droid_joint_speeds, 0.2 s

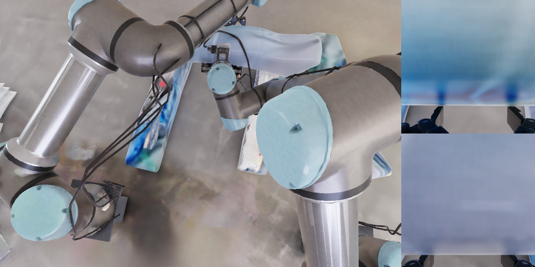R joints 122 -42 105 -188 -108 205, 582 47 148, 62 2 -78, 4 -100 0, 88. L joints 60 -20 33 -77 -105 -29, 685 52 148, -50 -2 -87, -4 100 0, 87. Camera 80 34 937, 27 6 -96, 15 -99 -2

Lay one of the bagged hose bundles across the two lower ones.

[0.00, 0.07, -0.01, -0.07, 0.00, 0.00, 0.00, 0.00, 0.02, 0.05, -0.07, 0.00, 0.00, 0.00]
